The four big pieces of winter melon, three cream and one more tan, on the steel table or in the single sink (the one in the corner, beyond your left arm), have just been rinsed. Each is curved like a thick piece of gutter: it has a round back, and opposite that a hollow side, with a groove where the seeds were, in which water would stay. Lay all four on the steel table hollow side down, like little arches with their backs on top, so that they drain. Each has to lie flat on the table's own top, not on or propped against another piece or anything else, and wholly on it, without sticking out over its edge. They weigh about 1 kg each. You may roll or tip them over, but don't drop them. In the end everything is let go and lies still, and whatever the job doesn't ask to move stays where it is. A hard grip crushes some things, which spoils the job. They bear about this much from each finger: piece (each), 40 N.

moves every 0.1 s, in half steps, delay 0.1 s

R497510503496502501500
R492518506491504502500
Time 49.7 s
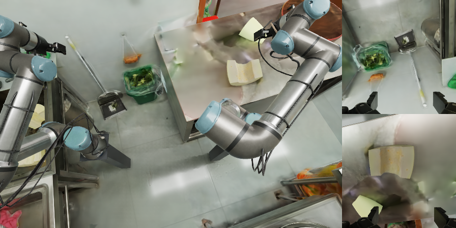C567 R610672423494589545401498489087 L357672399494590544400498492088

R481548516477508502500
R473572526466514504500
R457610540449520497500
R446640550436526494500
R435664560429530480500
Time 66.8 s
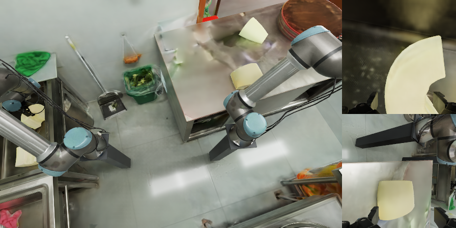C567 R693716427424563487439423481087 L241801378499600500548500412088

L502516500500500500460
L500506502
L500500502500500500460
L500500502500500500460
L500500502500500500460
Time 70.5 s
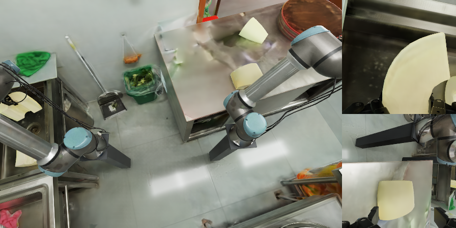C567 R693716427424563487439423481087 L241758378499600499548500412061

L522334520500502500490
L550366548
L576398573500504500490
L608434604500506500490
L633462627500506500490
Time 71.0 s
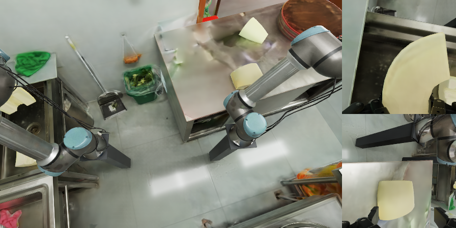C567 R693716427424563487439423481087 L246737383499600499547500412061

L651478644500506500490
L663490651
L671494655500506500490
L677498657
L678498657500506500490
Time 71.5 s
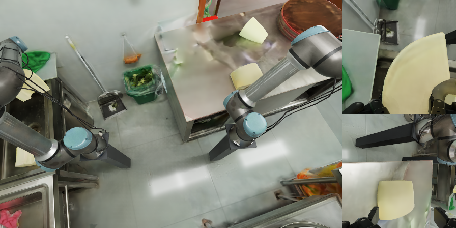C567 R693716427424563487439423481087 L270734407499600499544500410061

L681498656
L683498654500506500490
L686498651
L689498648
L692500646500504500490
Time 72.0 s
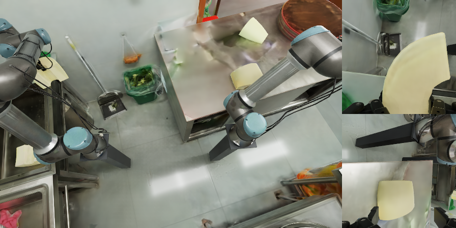C567 R693716427424563487439423481087 L295734428499600500542500409061

L695500641500504502490
L698500638501506502490
L701498632503506503490
L705498627505506503490
L708496622509504504490
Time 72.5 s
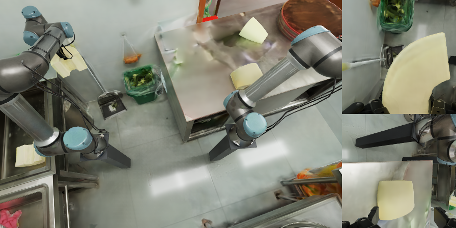C567 R693716427424563487439423481087 L324734450498600500540501408061

L711494618511504505490
L715494611513504505490
L717492605515504506490
L721492598517504506490
L723492590516504508490
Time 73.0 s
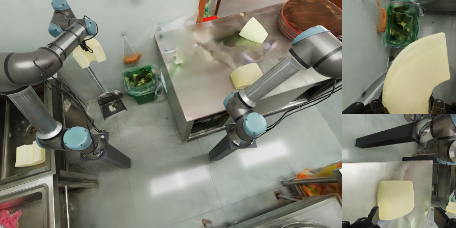C567 R693716427424563487439423481087 L355733467495600506537507408061

L727490583518504509490
L728490577520504509490
L729490571522506510490
L731490565522506510490
L735492558524506510490
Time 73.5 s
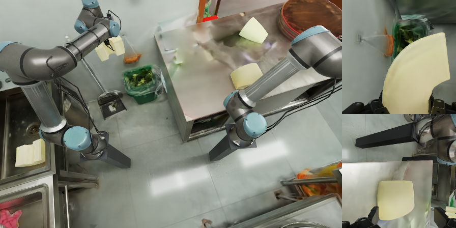C567 R693716427424563487439423481087 L389732480491598516535518408061

L736492552524504510490
L738492547526504511490
L737492540526504511490
L739492534528504511490
L740494531528504511490
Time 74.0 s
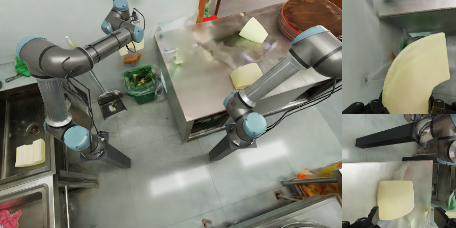C567 R693716427424563487439423481087 L424730488486595529531532410061

L739494526530504510490
L740496522530504510490
L741496518532504510490
L740498514532504512490
L741502510532504512490
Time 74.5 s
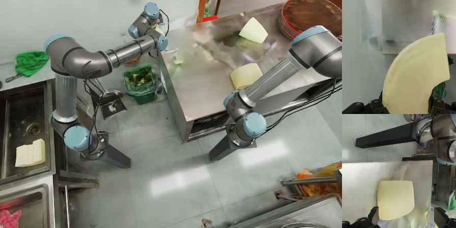C567 R693716427424563487439423481087 L460730492481588543527547416061

L740504508534504513490
L730508505532504512490
L720510505532504512490
L692512502529504509490
L665512501525502508490
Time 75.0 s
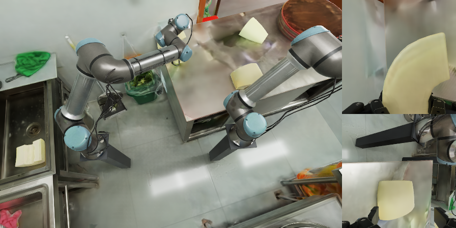C567 R693716427424563487439423481087 L495731494477578558522562424061

L624510501519502507490
L591508501513502505490
L558506500509500504490
L533504500506500501490
L518502501
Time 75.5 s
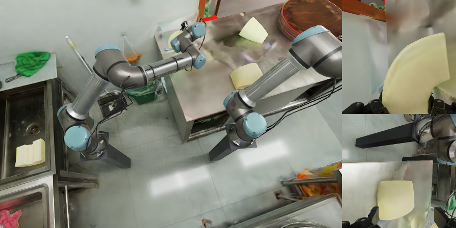C567 R693716427424563487439423481087 L514732494476572565519569430061

L508500500
hold
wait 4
L500508500
L500518500500500502490
L500538500497500503490
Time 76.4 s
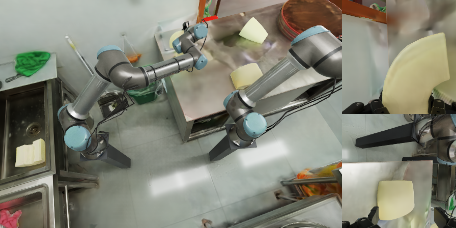C567 R693716427424563487439423481087 L515733494475571566519570431061

L498556500497500505490
L498558500495500505490
L498556500497500505490
L498542500
L498528500
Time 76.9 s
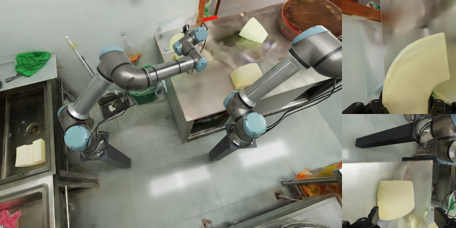C567 R693716427424563487439423481087 L515740494474571565517570430061

L499520498501500502514
L500514494503500503507
L504514485512498503520
L508512477517496504520
L510512468524496504526
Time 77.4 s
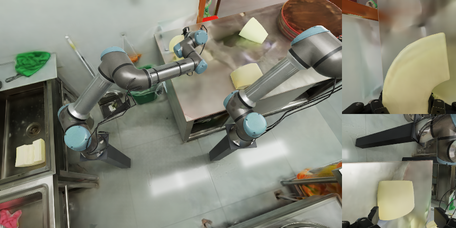C567 R693716427424563487439423481087 L516742493473570566516571432066

L513514458528496505517
L515516448530494506510
L517520442530494506507
L517530440531494506500
L517538440531494506500
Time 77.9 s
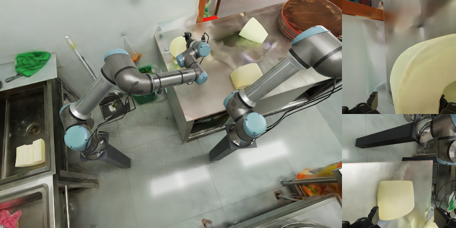C567 R693716427424563487439423481087 L518745487469559575516581443087

L516548444533494507500
L513562448533494507500
L512566454533494507500
L510566461531494506500
L506556470525496506500
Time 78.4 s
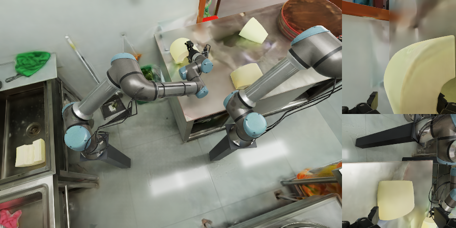C567 R693716427424563487439423481087 L520752479465544583515590459087

L504544478519496505500
L502530486512498503500
L500520492508498502500
L500512494
L499508496
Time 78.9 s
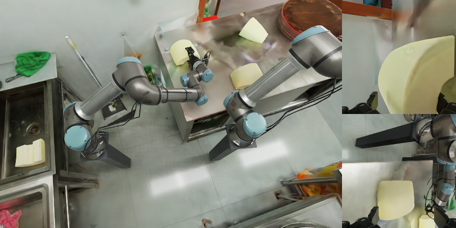C567 R693716427424563487439423481087 L521758476462535586514594468087

L499506498
L499506498
L498506500
L498504500
hold
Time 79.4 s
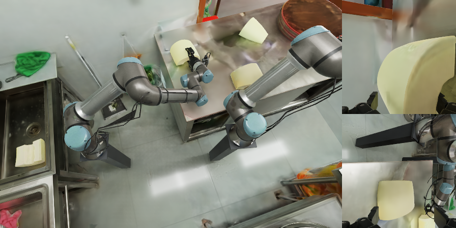C567 R693716427424563487439423481087 L521758476462534586514594469087

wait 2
L503500488
L508498477
L521486450
L534470424
L540426407
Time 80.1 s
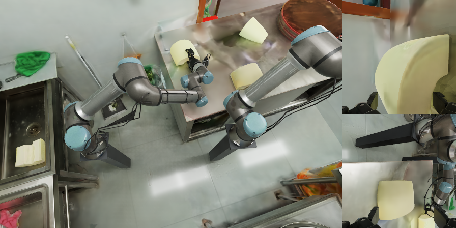C567 R693716427424563487439423481087 L522759473462534586513594469087

L543386395498500500500
L506364396493494502500
L469354403488486505500
L410372400479476509500
L363392399472466511500
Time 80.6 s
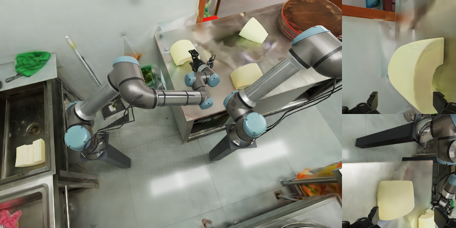C567 R693716427424563487439423481087 L525745459459536584513593466087

L328416392468460512500
L306434388464454511500
L295450383461452508500
L286460383459452508500
L284470383458452504500
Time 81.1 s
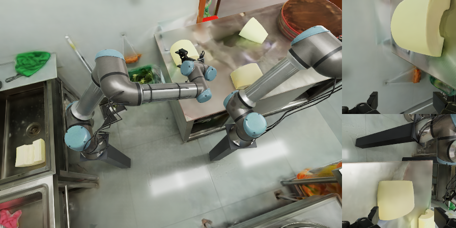C567 R693716427424563487439423481087 L500733443441546567516587453087

L285476381458452502500
L285484381457454497500
L285488381458454495500
L287492381459454491500
L287496381457456489500
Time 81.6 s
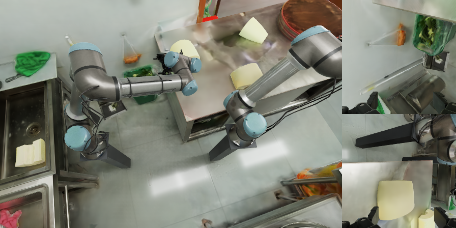C567 R693716427424563487439423481087 L467730425428558538528575440087

L289498380458456485500
L289502380461456482500
L291506380462458480500
L291508380465458476500
L291510382467458475500
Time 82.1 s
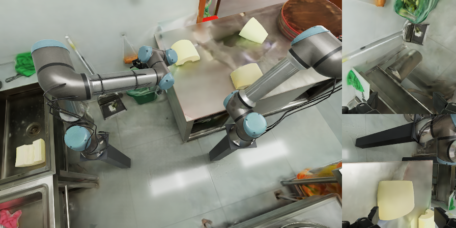C567 R693716427424563487439423481087 L435730407427568508548559435087

L291512382468460471500
L293516383471460470500
L293518381473460468500
L295520381476460465500
L295522381478460463500
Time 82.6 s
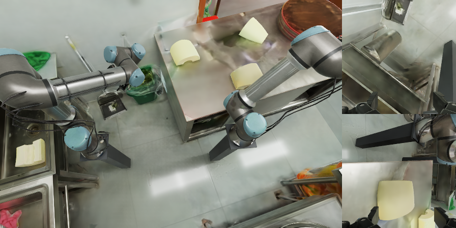C567 R693716427424563487439423481087 L403732390438576481568540439087

L297524384483462463500
L297526384485462461500
L298528384489462462500
L300530385492464461500
L304530388495464462500
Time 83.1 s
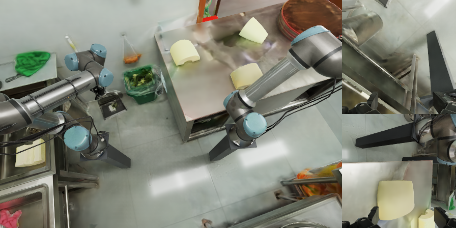C567 R693716427424563487439423481087 L371736372460583462585519452087

L308532389497466462500
L311532392501466463500
L314534395503466464500
L316534395507466465500
L318536397509468465500
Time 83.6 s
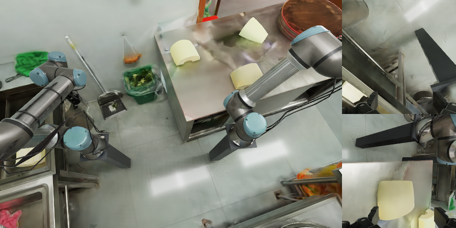C567 R693716427424563487439423481087 L342741356485588455595500468087

L316538397510468468500
L314542396512468468500
L311544398516468469500
L308546397518468470500
L306552394522466471500
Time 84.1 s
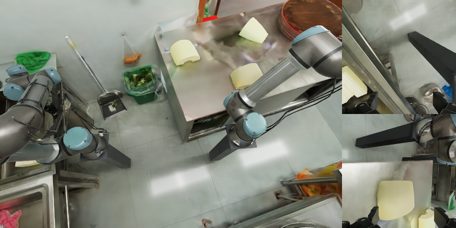C567 R693716427424563487439423481087 L315747341508591459598484485087

L302554394523466473500
L300560393527466476500
L298566393529466476500
L296572392530466479500
L296578392530466481500
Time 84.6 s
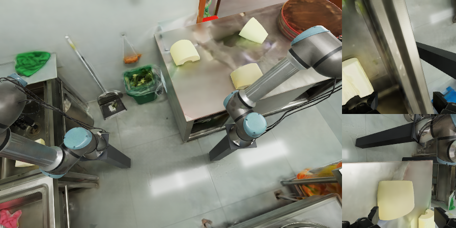C567 R693716427424563487439423481087 L286755326528592473595470499087

L298586393531466483500
L300594393533466486500
L306606394532466490500
L311616398533466492500
L324634405531470493500
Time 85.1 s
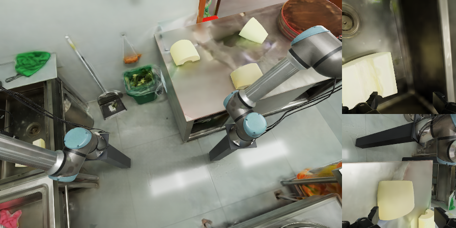C567 R693716427424563487439423481087 L256768311540592495591461510087

L337648411530472495500
L368652429523478498500
L395654442519482499500
L427628461512488501500
L453602475508492502500
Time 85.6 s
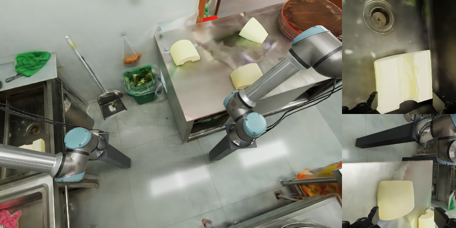C567 R693716427424563487439423481087 L234790299542590513588456517087

L471568484504496501500
L484540492
L489520495
L492510498
L494504499
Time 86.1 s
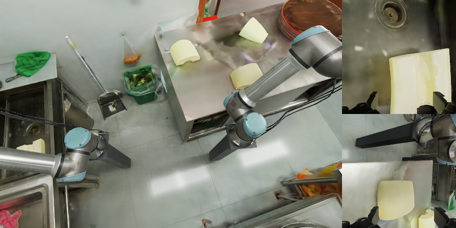C567 R693716427424563487439423481087 L230800296542589516588456518087

L496500499
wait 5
L506510501
L512520503
L529548507498498500500
L546576512496498499500
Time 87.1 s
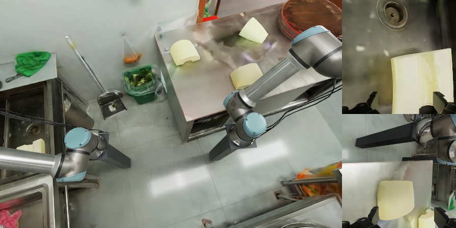C567 R693716427424563487439423481087 L229802296541590516588456518087

L554596516
L557606519
L549594517
L542578515
L529552509498500500460
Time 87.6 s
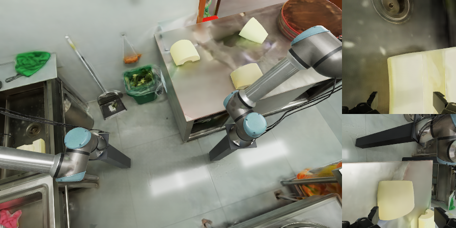C567 R693716427424563487439423481087 L236814298541590515588457519087

L519532507498500500460
L511516505500500498460
L508508502
L506504501500500498460
L504504501500500498460
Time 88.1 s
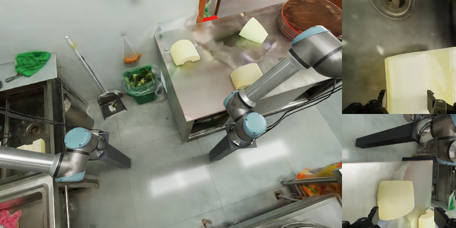C567 R693716427424563487439423481087 L238818299541590515588457520064

L503504503500500498460
L503504503500500498460
L503504503
L504502501
L504502501
L504502501
L504496501499500504490
L504488501499500506490
L504476501495500519490
L502464500491500529490
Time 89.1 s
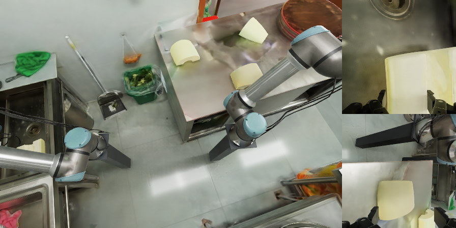C567 R693716427424563487439423481087 L238818299540590515588457520064

L498428501489500545490
L493392502486500556490
L494356500484500562490
L494330500483498566490
L496316501484498564490
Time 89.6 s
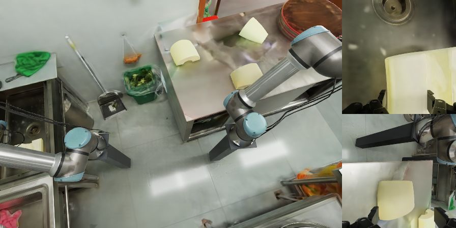C567 R693716427424563487439423481087 L238807299519598509596480521064

L498310501485500560490
L503326505487500550490
L506342508491502541490
L508378508494502531490
L506406508496502522490
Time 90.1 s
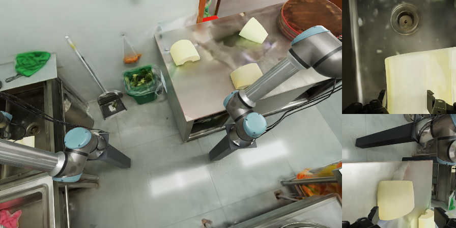C567 R693716427424563487439423481087 L238781299490600501597509522064

L504440507497502514490
L503464505498502508490
L501480504
L500488502
L500492502
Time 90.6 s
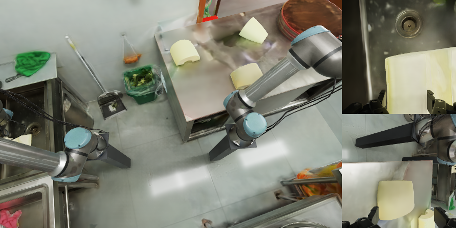C567 R693716427424563487439423481087 L239772300484599500597516521064

L500494502
L500496502
hold
hold
hold
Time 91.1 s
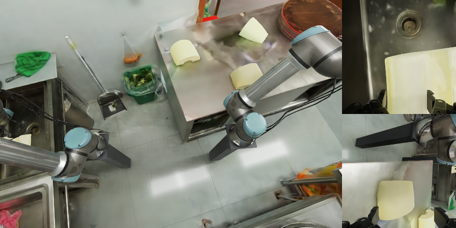C567 R693716427424563487439423481087 L239771300483598500596517520064

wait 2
L502492500500500502490
L503482503
L510454509498504508490
L515430514498508510490
L532396527497516512490
L548368539498522510490
L575352563498536508490
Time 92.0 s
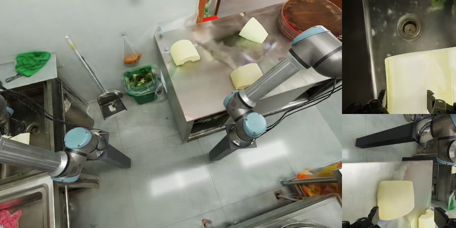C567 R693716427424563487439423481087 L241763302479598500596521517064

L599344581499546504490
L626370605500560502490
L649398621502572500490
L666436633500580500490
L676464642500584500490
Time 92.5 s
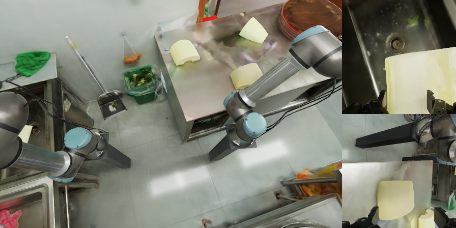C567 R693716427424563487439423481087 L256742315477597505597523492064

L684484644500588500490
L688494645500588500490
L692500644500590500490
L695502643500590500490
L696502639500590500490
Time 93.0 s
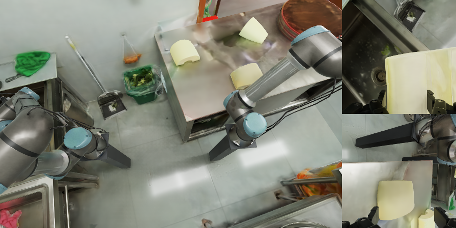C567 R693716427424563487439423481087 L283739338481597515583524450064

L697504635500588500490
L698504629500588498490
L699504625500586498490
L702502620498586500490
L703502618498586500490
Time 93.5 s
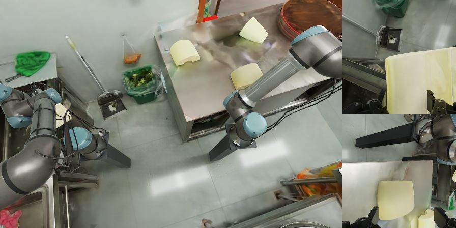C567 R693716427424563487439423481087 L315739361491597523549524416064

L706502613498584500490
L708502607500582500490
L711500602502582500490
L714500598504582501490
L718496593508580500490
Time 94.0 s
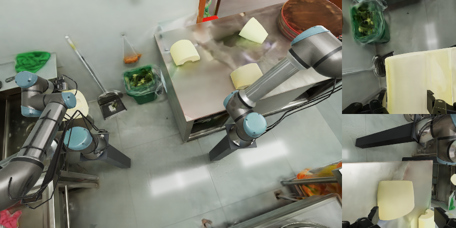C567 R693716427424563487439423481087 L346739378501597525508524403064

L723494590513580499490
L727490583517578496490
L729490580522578495490
L731488572525576492490
L735486566528574489490
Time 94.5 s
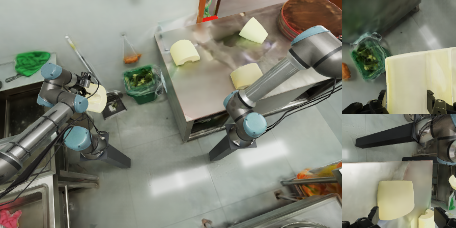C567 R693716427424563487439423481087 L376737390512595529473531409064

L737484559531572483490
L738482553532570479490
L738480545535566476490
L740478539536564472490
L739478533535560468490
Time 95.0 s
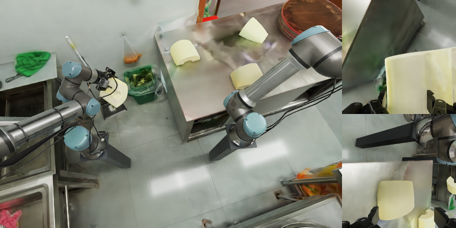C567 R693716427424563487439423481087 L412735400532587536446548431064

L738478528536558466490
L738480522535554461490
L739478518534550457490
L739478512533546453490
L740478508531542450490
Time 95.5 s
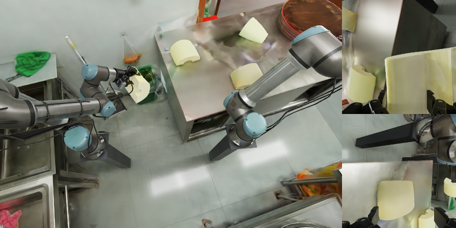C567 R693716427424563487439423481087 L447732405558572538441569459064

L739480503532536446490
L737482501531532444490
L736484497531524442490
L737484493530518440490
L736488490529512435490
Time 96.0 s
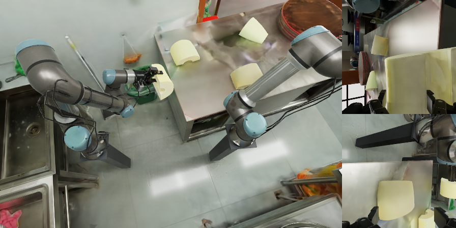C567 R693716427424563487439423481087 L484728406582546535457589483064

L734492488530508433490
L733502485528504431490
L731508483528502431490
L717518481528500433490
L705524480527500435490
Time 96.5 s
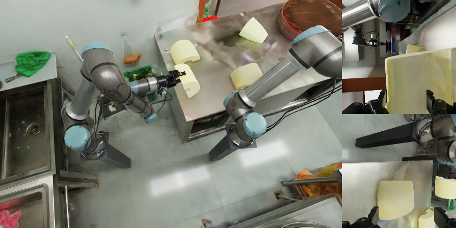C567 R693716427424563487439423481087 L520727405593510536489599499063

L674528483523500442490
L647530484521500450490
L608526489516500461490
L579522491511500472490
L549514494507500481490
